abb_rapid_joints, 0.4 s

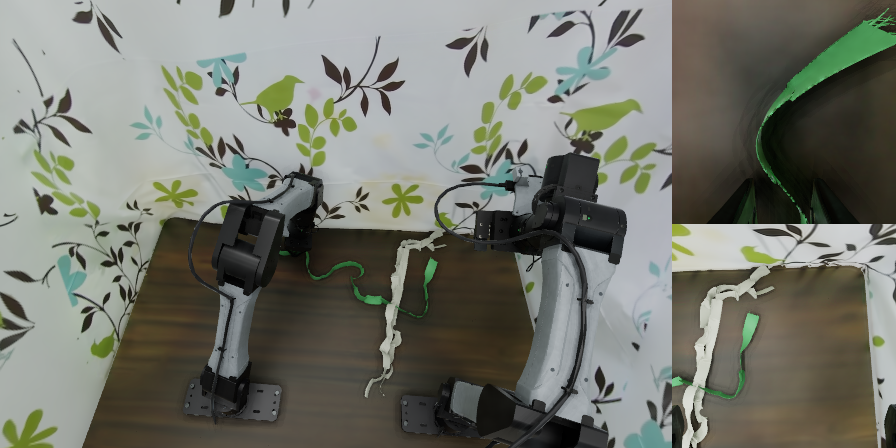R joints -13 76 99 -84 -5 -11, 269 -277 317, 48 -2 -88, -2 -100 1, 98. L joints -16 127 95 -65 -9 -114, 377 147 15, -9 19 -98, 99 13 -6, 29. Camera -110 17 898, 55 2 -84, 7 -100 2
T_ROB_R: MoveAbsJ [-13.2,75.8,98.6,-84.4,-5.1,-10.8], vmax, fine, tool0;
T_ROB_R: g_MoveTo 98.2;
T_ROB_L: MoveAbsJ [-16.3,127.4,94.7,-65.4,-9.2,-113.9], vmax, fine, tool0;
T_ROB_L: g_MoveTo 28.5;

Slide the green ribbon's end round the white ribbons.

T_ROB_L: MoveAbsJ [-16.3,127.4,94.3,-65.5,-9.3,-113.6], vmax, fine, tool0;
T_ROB_L: g_MoveTo 24.1;
